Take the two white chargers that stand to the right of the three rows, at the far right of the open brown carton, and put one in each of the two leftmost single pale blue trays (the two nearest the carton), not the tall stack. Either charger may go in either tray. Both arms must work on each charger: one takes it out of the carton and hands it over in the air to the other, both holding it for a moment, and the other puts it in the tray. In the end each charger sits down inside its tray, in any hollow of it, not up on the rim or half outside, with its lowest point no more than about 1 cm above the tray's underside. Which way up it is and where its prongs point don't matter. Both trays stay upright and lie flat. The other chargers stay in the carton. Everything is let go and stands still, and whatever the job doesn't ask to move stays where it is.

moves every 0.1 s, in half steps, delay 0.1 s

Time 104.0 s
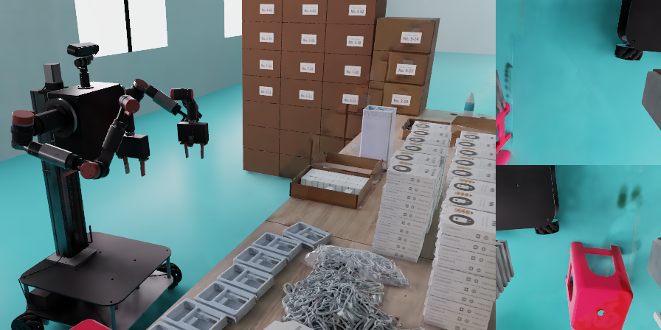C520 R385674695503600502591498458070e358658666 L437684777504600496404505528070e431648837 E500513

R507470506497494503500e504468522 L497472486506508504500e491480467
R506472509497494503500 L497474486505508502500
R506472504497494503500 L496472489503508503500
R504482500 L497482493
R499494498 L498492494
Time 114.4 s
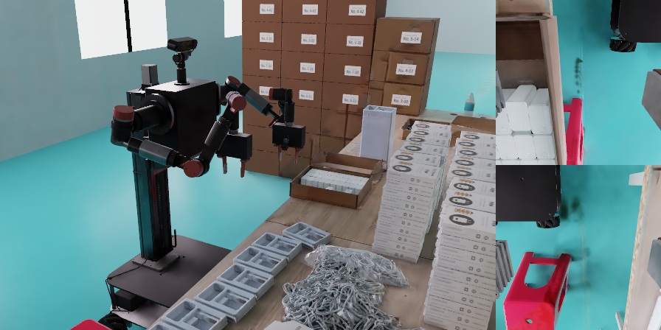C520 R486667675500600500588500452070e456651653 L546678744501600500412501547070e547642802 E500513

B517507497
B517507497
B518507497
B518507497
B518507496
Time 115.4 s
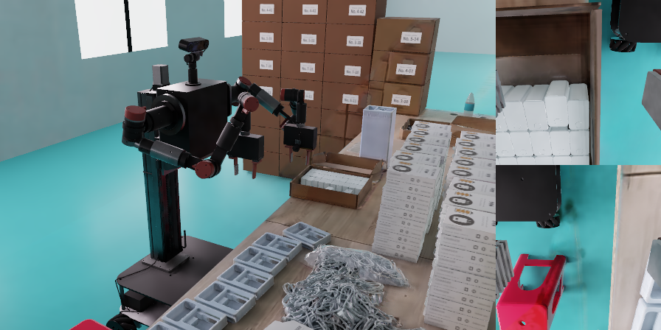C520 R498667672500600500587500451070e466651650 L558678740501600500412501548070e560642797 E500513

B518507497
B518507497
B518507497
B518507497
B518507497
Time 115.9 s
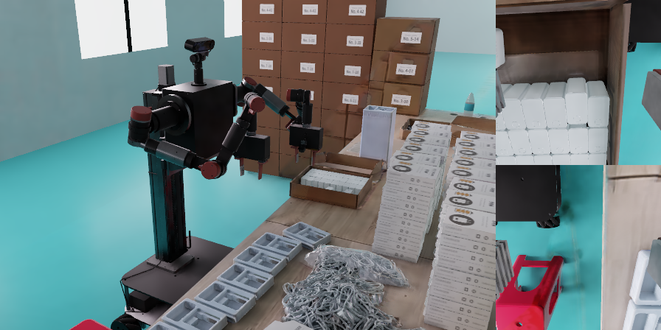C520 R503667670500600500587500450070e472651648 L564678737501600500413501549070e567642795 E500513

B517507497
B517507497
B517507497
B518506496
B518506496
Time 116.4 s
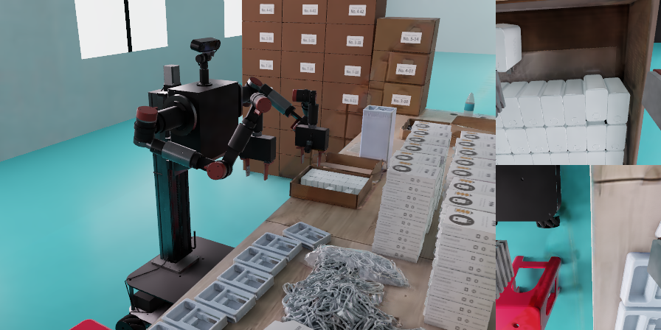C520 R509667668500600500586500450070e477651647 L570678735501600500413501550070e574642793 E500513

B518506497
B518507497
B518507497
B518507497
B518507497
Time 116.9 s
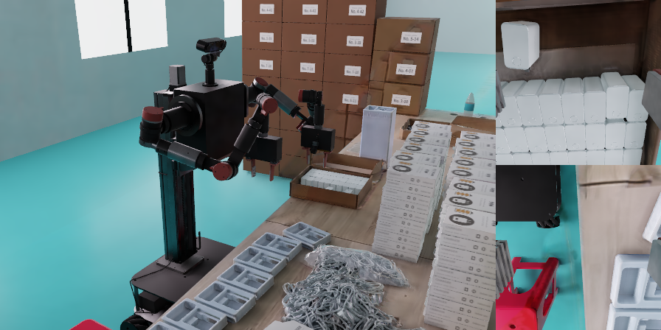C520 R514667666500600500586500449070e483651645 L577678733501600500414501550070e580642790 E500513

B518507497
B518507497
B518507497
B518507497
B517507496
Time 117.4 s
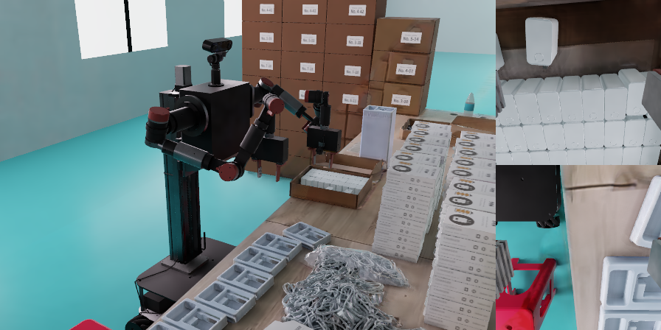C520 R520667664500600500586500448070e488651644 L583678730501600500414501551070e587642788 E500513

B517506496
B517506497
B518506497
B518507497
B518507497
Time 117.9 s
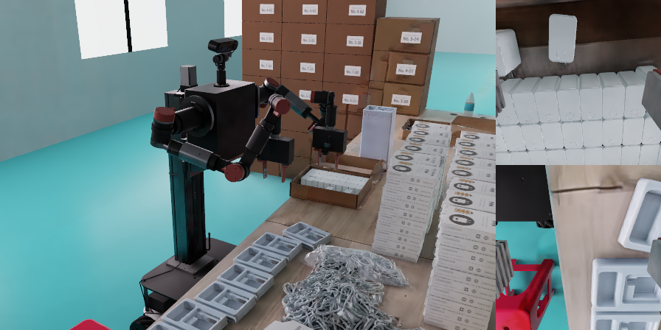C520 R525667662500600500585500448070e493651642 L589678728501600500414501552070e593642785 E500513

B518507497
B518507497
B518507497
B518507497
B518507497
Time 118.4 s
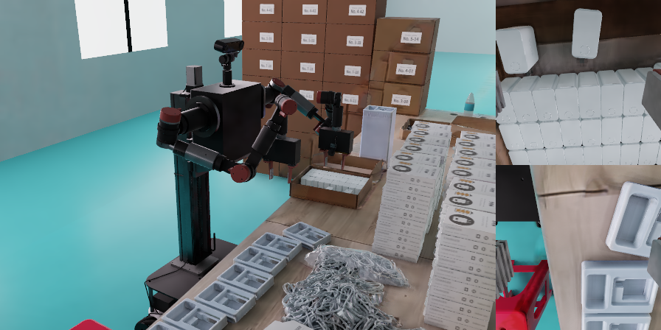C520 R531667660500600500585500447070e499651640 L595678726501600500415501552070e600642783 E500513

B518507497
B518507497
B517507497
B513505497
B508503498
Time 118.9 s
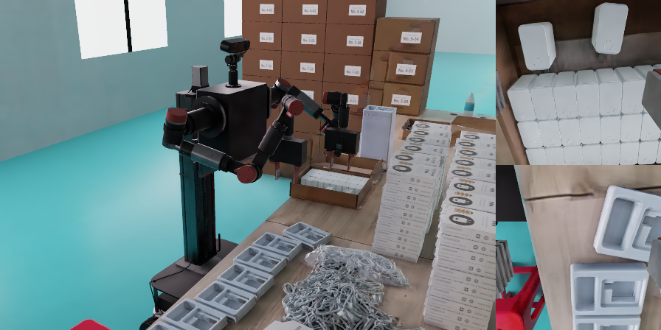C520 R537667658500600500584500446070e504651639 L601678723501600500415501553070e606642781 E500513

hold
hold
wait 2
L479538502501504497500e493524507
L431612507501512497500e478572522
L412622512501514502500e472582526
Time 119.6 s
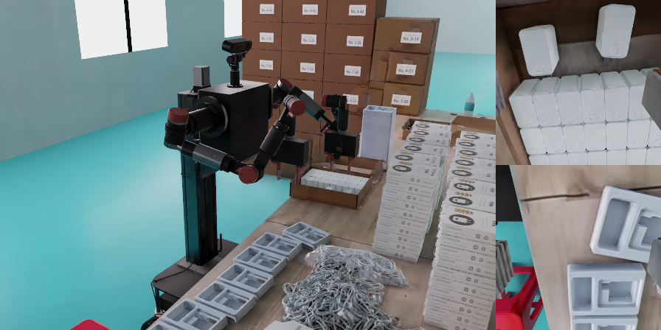C520 R538667658500600500584500446070e505651638 L598685722502600500417502556070e607644780 E500513

L453558509499508503500e486540514
L492512503
hold
hold
hold
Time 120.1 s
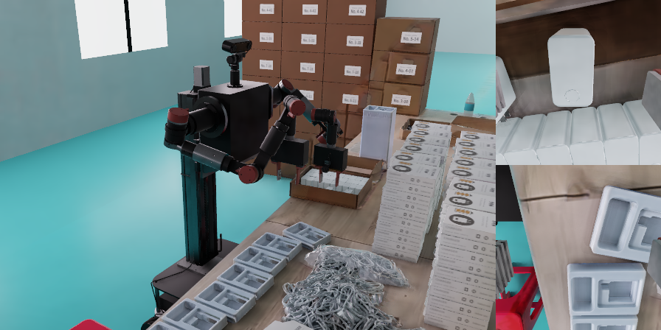C520 R538667658500600500584500446070e505651638 L589696724501600500420501560070e603654783 E500513

L500504500500500500477
L500512500500498500477
L503514501502498499486e477530494
L503514501e472536490
L497514499
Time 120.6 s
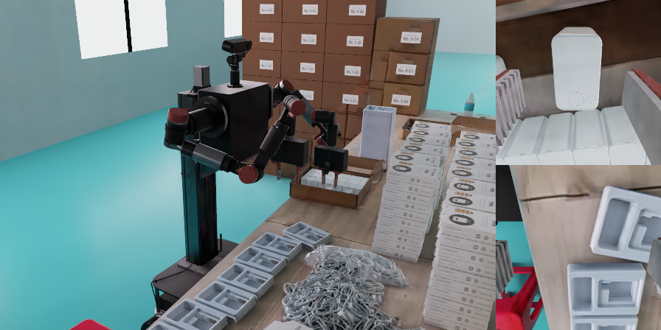C520 R538667658500600500584500446070e505651638 L590698724502600500420501559049e601657783 E500513

L500514500
L500514500
L500514500e476526497
L500514500e472532494
L497516499
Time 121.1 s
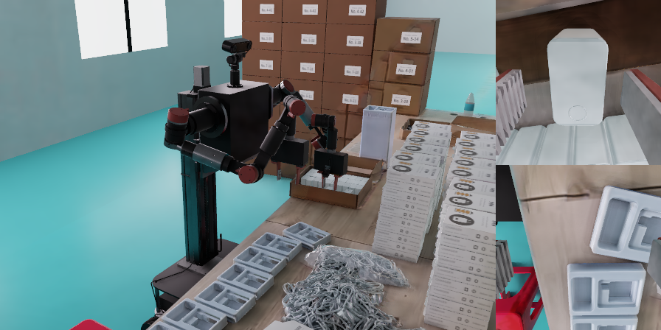C520 R538667658500600500584500446070e505651638 L590702724502600500420501559048e598662783 E500513

L498518501
L500520500
L500514500e482520498
L501506502e480520494
L498504501
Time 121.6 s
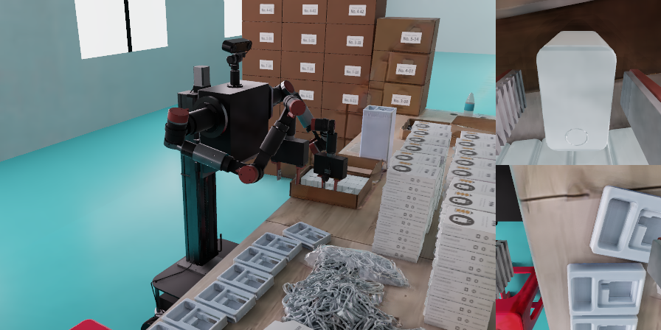C520 R538667658500600500584500446070e505651638 L590707724502600500419501559048e594666783 E500513

hold
L499500498500498500460
L500500500500498500460
L500500500500500500462
L500500500500500500473
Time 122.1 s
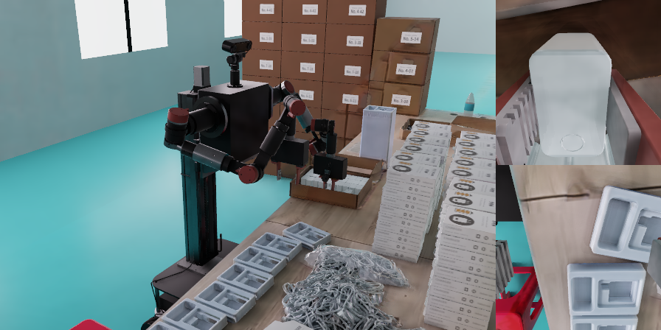C520 R538667658500600500584500446070e505651638 L590707724502600500419501559028e593668783 E500513

L500500500500500500473
L500500500500500500473
R500500500500500500478 L500488500
R500500500500500500478 L500476500
R500500500500500500487 L500474500e491498482
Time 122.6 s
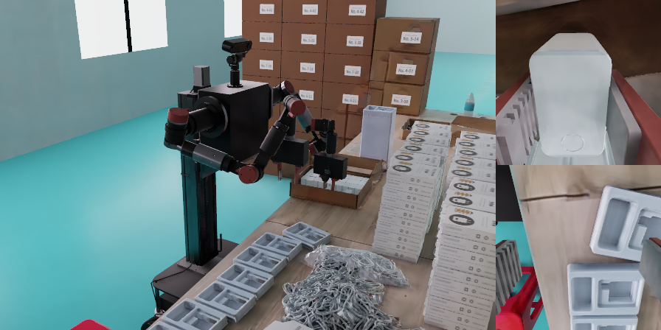C520 R538667658500600500584500446057e505651638 L590706724502600501419501559028e593667783 E500513

L500472500e488500482
L499472498
L499474498
L499472498
L500472500
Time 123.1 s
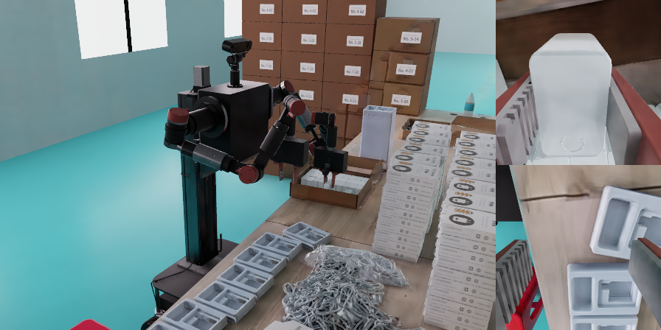C520 R538667658500600500584500446051e505651638 L590699724502600501419501559028e592666779 E500513

L502472499
L502474499
L499474498
L499472498
L498472497497500502490
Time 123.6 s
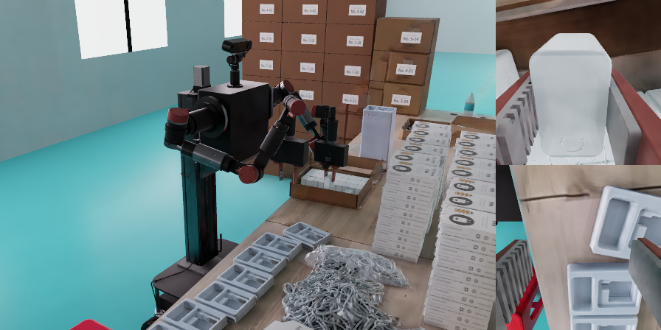C520 R538667658500600500584500446051e505651638 L590692724501600501419501559028e593662776 E500513

L497474495494500506490
L496474491493500507490
L494476487488500508490e514486507
L492478484485500510490e516492513
L493480483485498510490
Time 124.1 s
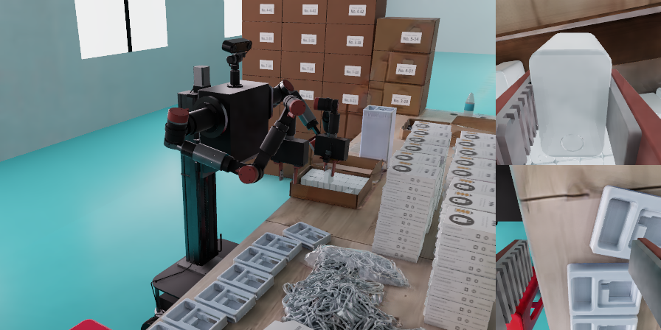C520 R538667658500600500584500446051e505651638 L588685721495600493419500559028e594660775 E500513

L491482482482498512490
L490486481480500513490
L488488479481500515490
L487488477479500516490
L487488477479498516490
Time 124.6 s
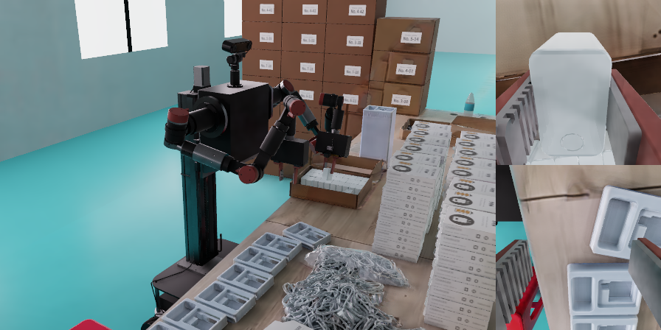C520 R538667658500600500584500446051e505651638 L586680716484595475419501558028e594663778 E500513

L488488479479498516490
R510500508513500491500 L490488478478500514490
R520502516527500482500 L489488476478500514490
R523504516530500480500 L487488477479498516490
R523506516532500479500 L488488479479498516490
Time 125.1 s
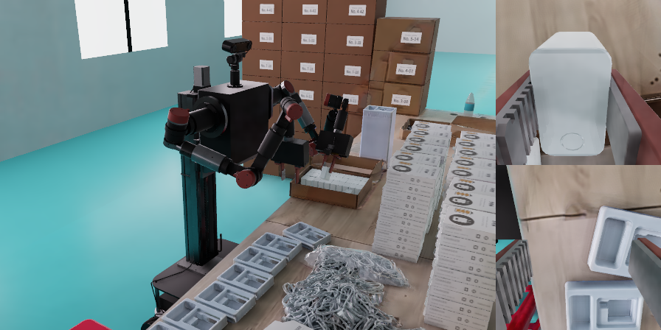C520 R540667660509599513584500446051e503654638 L583677709471585456418501557028e590669782 E500513

R523504516533500481500 L488488479479500516490
R521504517531500482500 L488488479479500516490
R520504516530502480500 L487486477478498514490
R522504515532502479500 L487488477478498514490
R523504516530500480500e461542499 L487488477478500517490
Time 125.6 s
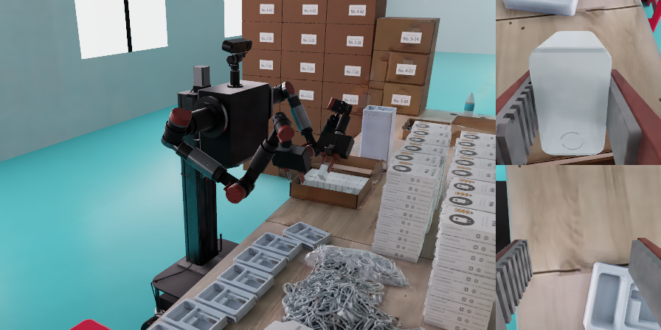C520 R547668664527587541584500445051e495665639 L580674703460570440417501556028e584675785 E500513

R521504517530500480500e461542502 L487486477478500517490
R522502515532500479500 L488486479479498516490
R522502515533500481500 L488488479479498516490
R520500516531500482500 L488486479479500516490
R519496514528500481500 L487486480481500515490
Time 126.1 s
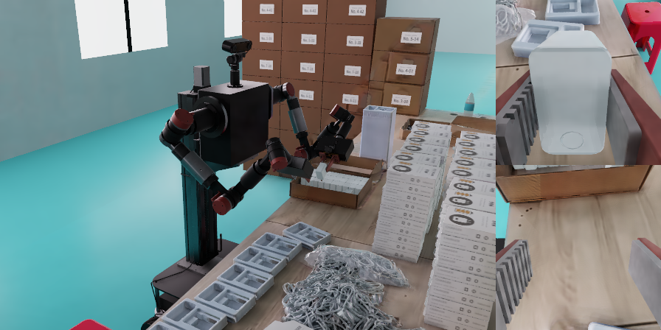C520 R553668668542564564584499445051e486676642 L577671697452549427417501556028e576681786 E500513

R510498508517502489500 L492492488488500508490
R511492509519502490500 L494490487487500509490
R516484513528500481500 L491484482481498515490
R516484513530500480500 L488484482479498516490
R518482512531500482500 L490482481479500516490
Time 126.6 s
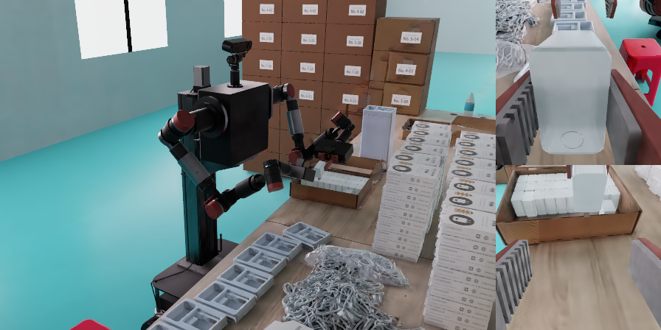C520 R557666671551540576583499445051e479682649 L574667692448531421417500555028e569685786 E500513

R519482514533500481500 L490482481479500516490
R517482515532500479500 L490482481479500516490
R516482513530500480500 L490482481479498516490
R518482512531500482500 L490480481478498517490
R510490508518500491500 L495490489488500510490
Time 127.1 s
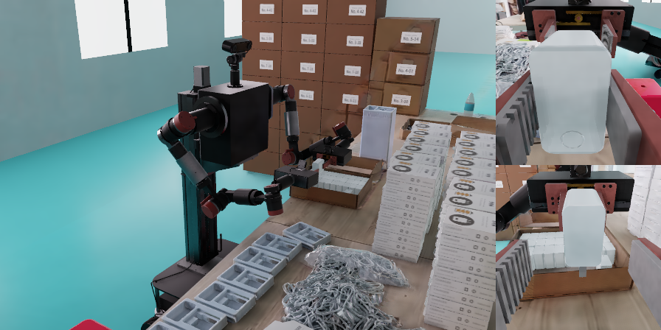C520 R562661675555506583583499445051e476684658 L571663687445506416416499555028e560688785 E500513

R501496502
hold
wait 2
R506504508
R510508515
R511506517
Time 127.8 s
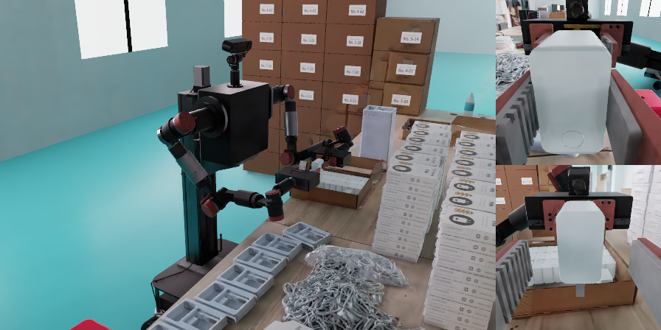C520 R563661676556500583583500444051e476685661 L570663686445502416416498555028e558688784 E500513

R512504518
R512502518
R512500518
R511500517
R510500515
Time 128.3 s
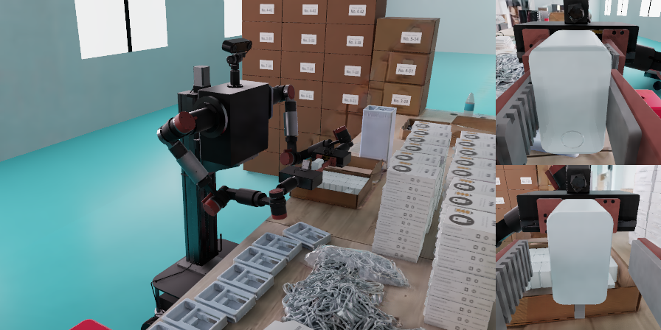C520 R567661681556500583583500444051e476684663 L570663686445502416416498555028e558688784 E500513

R507500510
R504500507
R502498503500500500460
R500498500500500500460
R500500500500500500460
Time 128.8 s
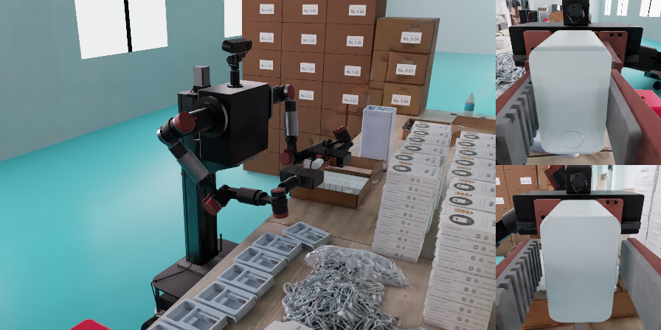C520 R568661683556500583583500444034e477684664 L570663686445502416416498555028e558688784 E500513

R500500500500500500472
R500500500500500500473
R500500500500500500473
R500500500500500500473
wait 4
L498500501500500500521
L498498501500500500521
L500500500500500500516
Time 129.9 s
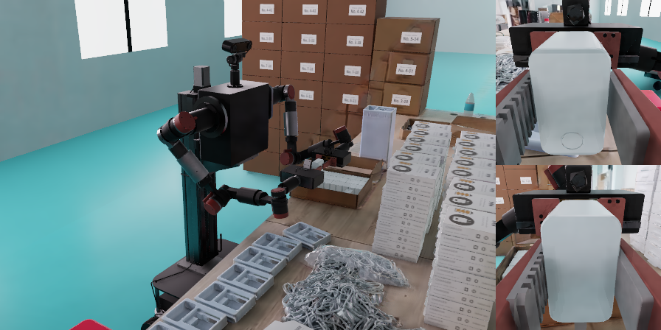C520 R568662683556500583583500444028e477684664 L570662686445502416416498555038e558688784 E500513

hold
hold
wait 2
R494498492 L507500510
R489500483 L513500520
R488504479497500502490 L517502522505500497500
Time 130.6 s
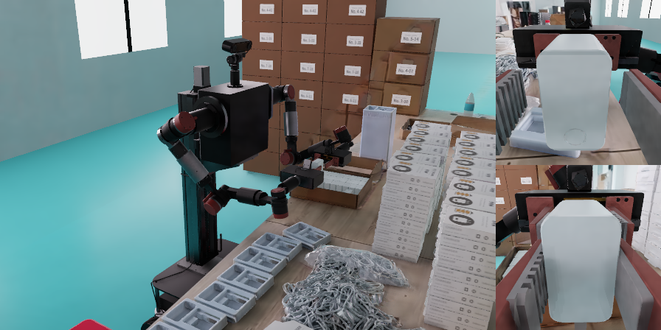C520 R567661682556500583583500444028e477684664 L571662687445501416416498555048e559688785 E500513

R488504479493502504490 L518504519508500494500
R490508481489502509490 L518508517510500493500
R490512481486502512490 L518512517513498491500
R491514482482502512490 L520514516517498489500
R492514484481502515490 L519516514520500487500
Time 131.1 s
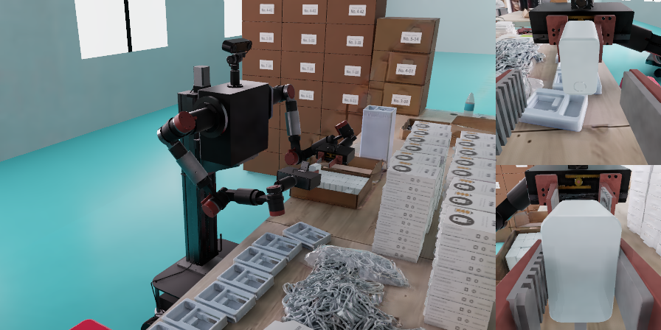C520 R564664677556512582582502443028e476684659 L576664692446512417416497554048e564687788 E500513

R492516481481502515490 L520516513522500486500
R492516481481502515490 L520518513522498486500
R492516481481502515490 L520518513520498487500
R492516481479502516490 L519518511520500487500
R492516481479502516490 L519516511522500486500
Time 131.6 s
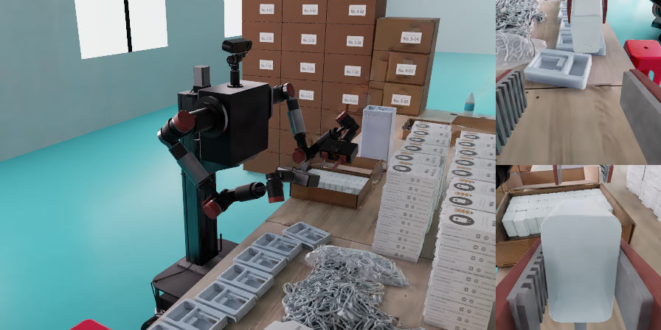C520 R562669672554535577581503441028e478683652 L581669696450535421415497553048e574683789 E500513

R492514481481502515490 L520516513522498486500
R492514481481502515490 L520516513520498487500
R492514481481502515490 L519516514520498487500
R491516482481504515490 L519516514522500486500
R491516482479504516490 L520518513522500486500
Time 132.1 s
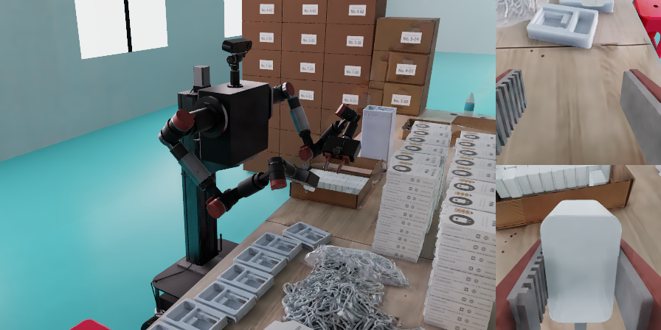C520 R560673667549556567579504439028e482680645 L586673699456556430414497551048e582678788 E500513

R492516481479502516490 L520516513522498486500
R492514481481502515490 L520516513522498486500
R492514481481502515490 L520514513520500487500
R492514481481502515490 L520516513520500487500
R492514481481502515490 L520516513522498486500
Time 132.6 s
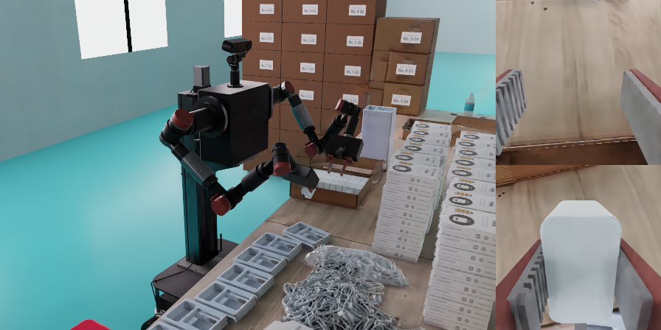C520 R557677663540574554577504437028e486676640 L592678703465575443414498551048e590671786 E500513

R492514481479502516490 L520514513522498486500
R491514482479502516490 L520514513520500487500
R491514482481502515490 L520516513521498488500
R492514481481502515490 L519516514523498487500
R492514481481502515490 L519514514522500486500
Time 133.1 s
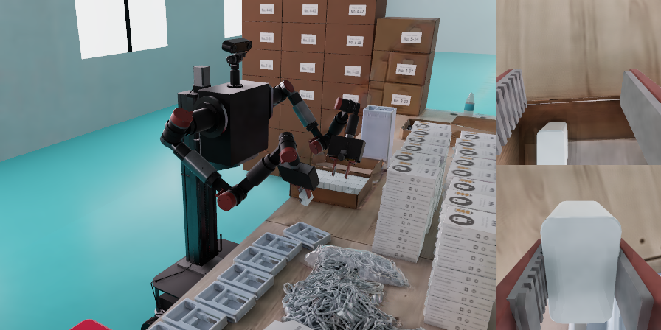C520 R555682658529588538576504435028e490671637 L597683707476588460413498549048e595665783 E500513

R492514481481504515490 L520514513520498487500
R492514481479504516490 L520514513520498487500
R491514482479502516490 L520514513522500486500
R491512482483502514490 L519514511520500487500
R495506489489502509490 L512508507512500492500
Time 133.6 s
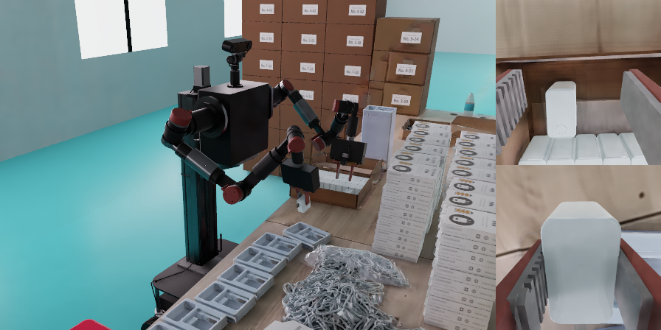C520 R553686652516597520574502432028e494666635 L602687711488597479412500548048e598659779 E500513

R496506491491502508490 L510506508510498493500
R494510487488502510490 L513510508513498491500
R495508489488502510490 L512510507513500491500
R496508491490500507490 L510508508510500493500
R494508492490500507490e506498513 L510508508508500494500
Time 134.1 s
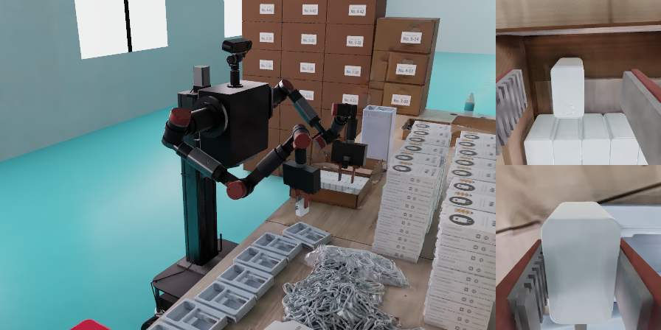C520 R551689649507599510572501431028e496663635 L606690713496599490412501548048e598655776 E500513

R494508492491502508490e505498516 L509510506508500494500
R496506493494502506490 L506508506507498496500
R496506493495500503490 L506506506505498497500
R497506495 L505506504
R497504495497500502490 L505506504503500498500
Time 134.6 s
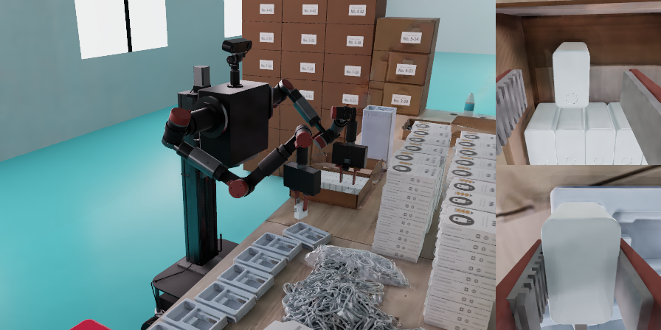C520 R550691647503600503572501430028e497663636 L607692715500600497412501547048e598654775 E500513

R497504495 L505508504
R498506497497500502490 L502506503503500498500
R498504497e502504513 L502504503
R498502497e501504516 L502504503
R499504498 L502504503
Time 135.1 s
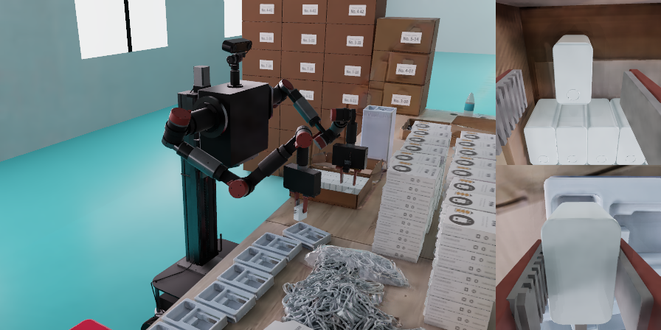C520 R549692646501600501572500431028e497663637 L608693716501600499412502547048e598654775 E500513

R499504498 L502504503
R496504498 L501506502
R496504498 L501506502
R498504497498502501490 L502506503
R498504497 L502506503
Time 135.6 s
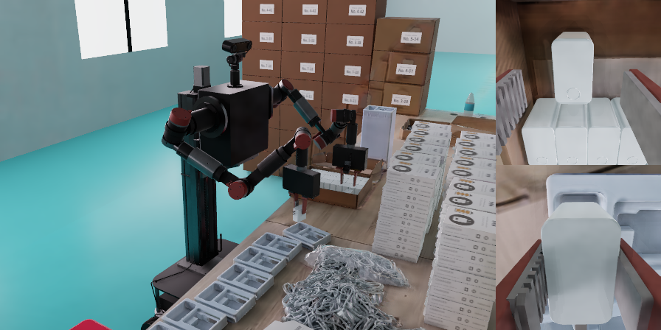C520 R549693646501600501572500431028e496665638 L609694716501600499412501547048e598655776 E500513

R499504498 L502506503502500499500
R499504498 L502506503
R498504497e499504513 L501504502
Re501504512
hold
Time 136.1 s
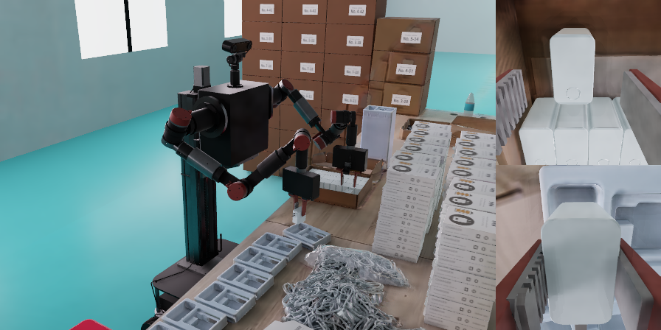C520 R548694645500600500571500430028e496666639 L609696717502600500412502547048e598656776 E500513

hold
hold
R495506496501498502490 L502508499
R488514493 L503518501
R488520493 L501522502501500502500
R492522496 L500520500
